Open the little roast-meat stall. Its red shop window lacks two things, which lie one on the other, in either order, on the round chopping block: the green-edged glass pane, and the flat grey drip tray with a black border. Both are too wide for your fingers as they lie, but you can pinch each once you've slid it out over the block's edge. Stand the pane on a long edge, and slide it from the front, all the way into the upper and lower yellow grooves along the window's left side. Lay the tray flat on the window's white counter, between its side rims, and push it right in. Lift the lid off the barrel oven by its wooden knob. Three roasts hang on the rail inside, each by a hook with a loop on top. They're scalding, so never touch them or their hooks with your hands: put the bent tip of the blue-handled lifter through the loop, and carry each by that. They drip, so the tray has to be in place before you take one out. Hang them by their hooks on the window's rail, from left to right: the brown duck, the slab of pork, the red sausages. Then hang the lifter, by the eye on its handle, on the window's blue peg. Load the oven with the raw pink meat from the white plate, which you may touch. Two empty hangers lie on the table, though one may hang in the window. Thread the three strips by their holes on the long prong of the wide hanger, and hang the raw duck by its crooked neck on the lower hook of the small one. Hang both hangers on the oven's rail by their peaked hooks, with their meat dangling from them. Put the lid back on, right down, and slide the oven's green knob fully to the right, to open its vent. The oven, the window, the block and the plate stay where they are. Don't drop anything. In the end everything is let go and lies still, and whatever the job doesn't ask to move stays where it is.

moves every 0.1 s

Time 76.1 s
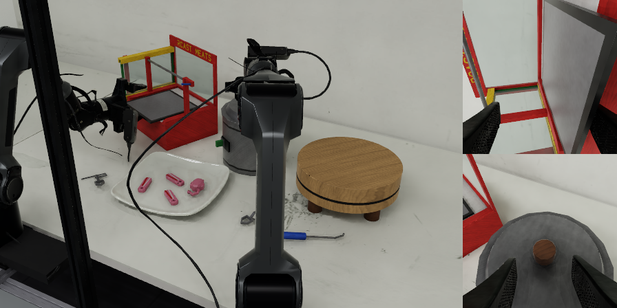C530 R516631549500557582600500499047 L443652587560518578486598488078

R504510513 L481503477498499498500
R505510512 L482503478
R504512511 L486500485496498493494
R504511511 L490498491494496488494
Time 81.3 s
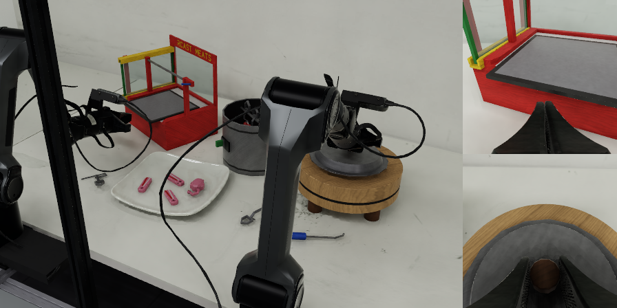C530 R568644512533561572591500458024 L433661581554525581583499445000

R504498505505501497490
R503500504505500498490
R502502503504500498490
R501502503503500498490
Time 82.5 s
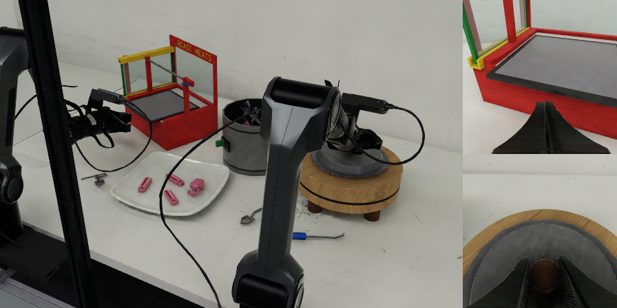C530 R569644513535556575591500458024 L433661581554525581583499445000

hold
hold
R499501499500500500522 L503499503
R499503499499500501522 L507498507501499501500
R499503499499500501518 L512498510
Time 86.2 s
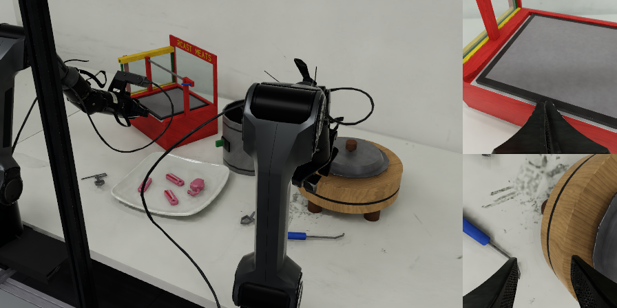C530 R544651483517594530555466576045 L442660588547550573584500446000

R490511487486479494500
R490511487486479495500
R490513486486479495492
R490514484486479496492
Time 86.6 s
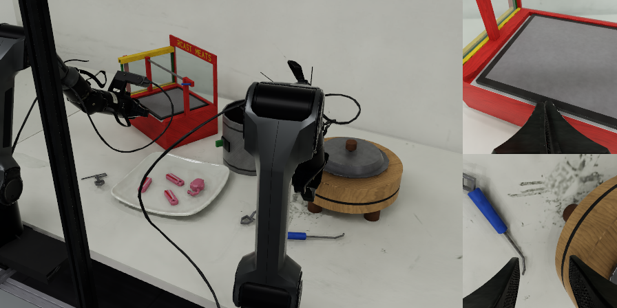C530 R541655480516596522534474590040 L442660588547550573584500446000

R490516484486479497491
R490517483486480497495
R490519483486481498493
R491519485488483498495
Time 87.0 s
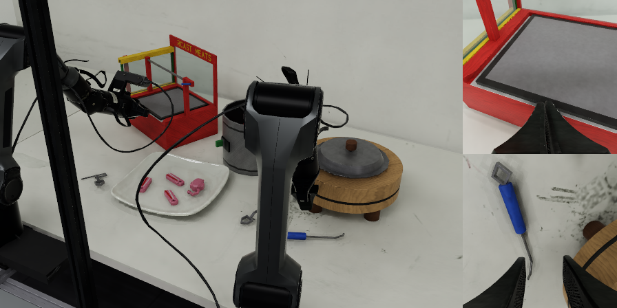C530 R539659477516598515515483597031 L442660588547550573584500446000

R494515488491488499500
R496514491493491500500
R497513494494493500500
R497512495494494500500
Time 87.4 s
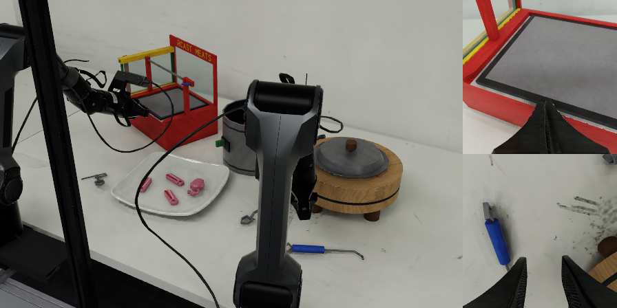C530 R538663474515599509505491599029 L442660588547550573584500446000

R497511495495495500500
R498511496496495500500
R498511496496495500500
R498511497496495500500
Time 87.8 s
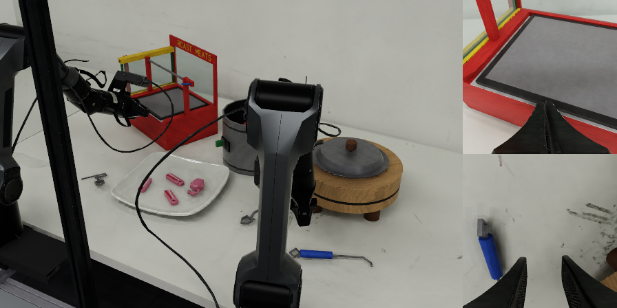C530 R537667473514599505500495600029 L442660588547550573584500446000

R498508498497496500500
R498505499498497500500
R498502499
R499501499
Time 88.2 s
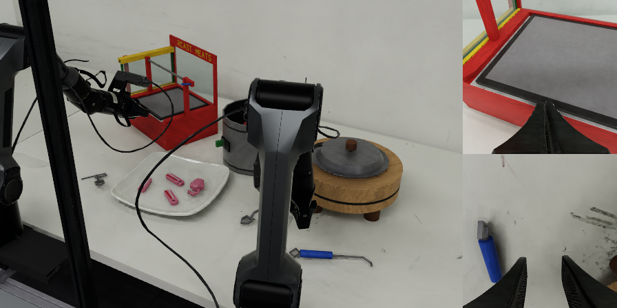C530 R537668473514599503499497600029 L442660588547550573584500446000

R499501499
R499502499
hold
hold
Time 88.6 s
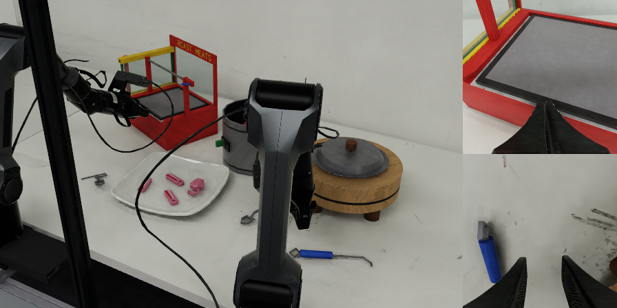C530 R537669472514599503498497600029 L442660588547550573584500446000

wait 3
R501500498500504501500
R502500497501509501500
R503499497501513502500
R503499497501515502500
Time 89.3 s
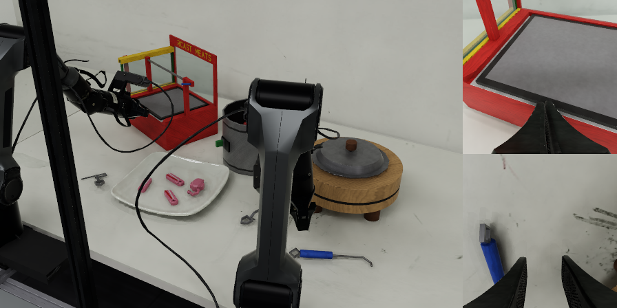C530 R537669472514599502502497600029 L442660588547550573584500446000

R504498497502519503500
R504498497503523503500
R505498497503526504500
R505498496503528504500
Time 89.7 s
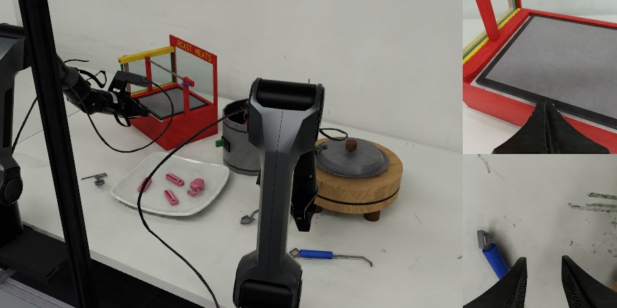C530 R538669471513599502524495597029 L442660588547550573584500446000

R505498496503528504500
R504498496503528504500
R504498495503528504500
R505497495502528504500
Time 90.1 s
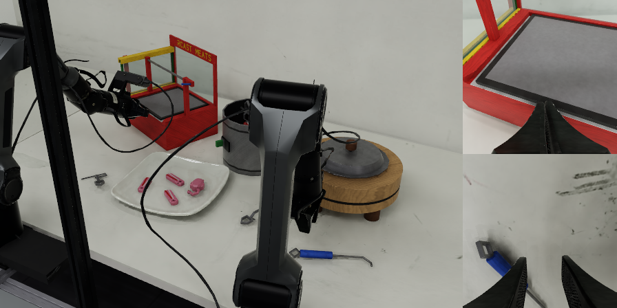C530 R540669470510599502549493587029 L442660588547550573584500446000

R505497494502528504500
R504497494502528503500
R504497495502528503500
R504496494502528504500
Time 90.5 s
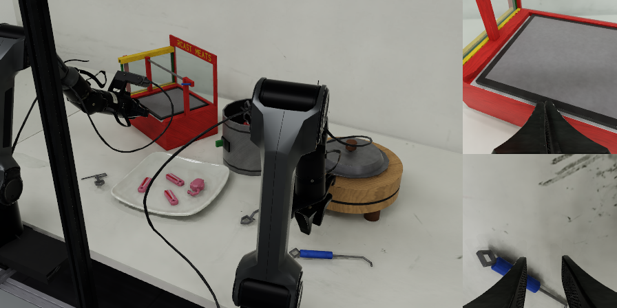C530 R541669469508600501571493570029 L442660588547550573584500446000

R504496494502528504500
R504496494501528504500
R504496494501528504500
R504496494501528504500
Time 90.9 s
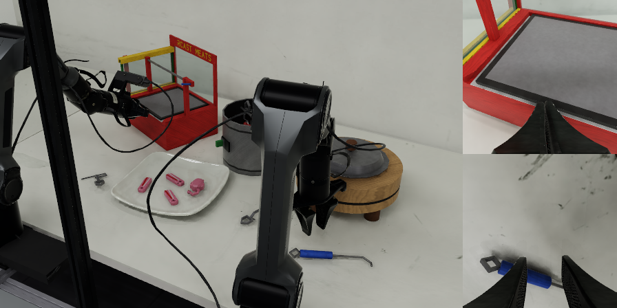C530 R543669468506600501588495548029 L442660588547550573584500446000

R504496495501528504500
R504496495501528504500
R504497495501528504500
R504497495501528504500
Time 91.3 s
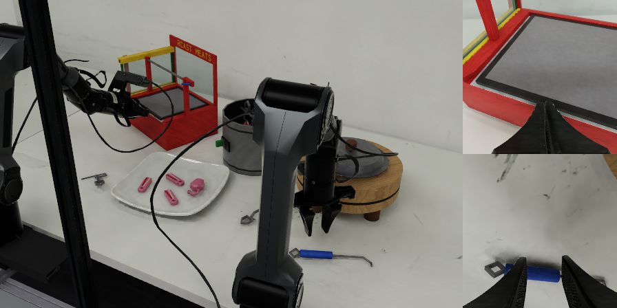C530 R544670467503600500597497525029 L442660588547550573584500446000

R504496495501528504500
R504496495500528504500
R504496495500528504500
R504496496500528504500
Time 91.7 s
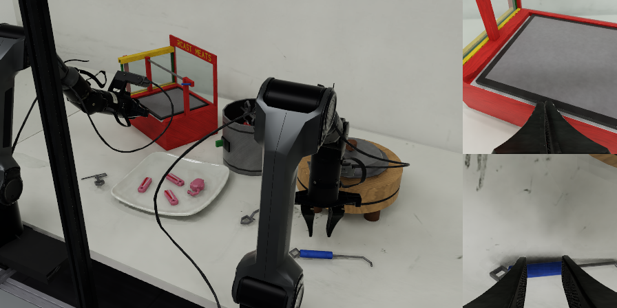C530 R546670465500600499600500494029 L442660588547550573584500446000

R504496496500528503500
R504496497500528503500
R504496497500528503500
R504496497501528504500
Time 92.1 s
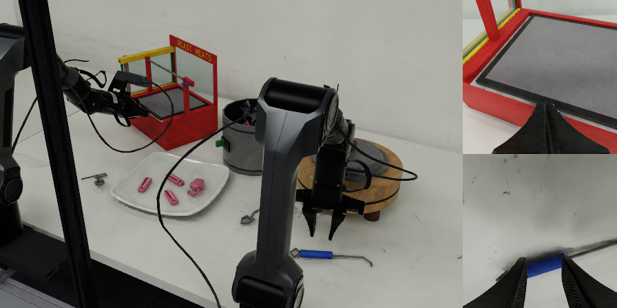C530 R547670463498600499596501471029 L442660588547550573584500446000

R504496496500528504500
R504496496500528504500
R504496496500527504500
R504496496500527504500
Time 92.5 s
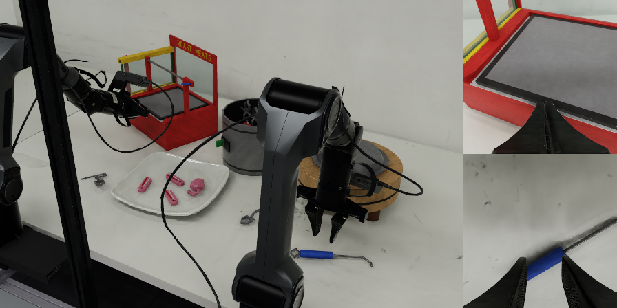C530 R548670462495600500582504443029 L442660588547550573584500446000

R503497496499527504500
R503497495499528504500
R503497495499528504500
R503497495499528504500
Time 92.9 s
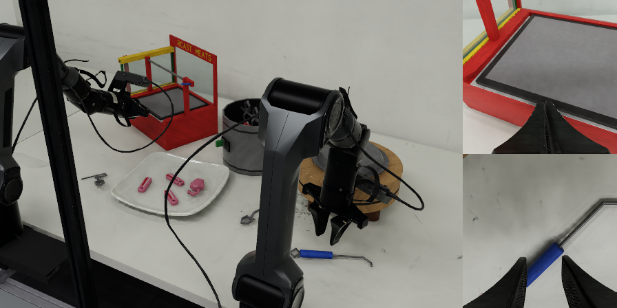C530 R549670461493600501563505423029 L442660588547550573584500446000

R503497495498528504500
R502497495498528504500
R502497495498527504500
R503497495499527504500
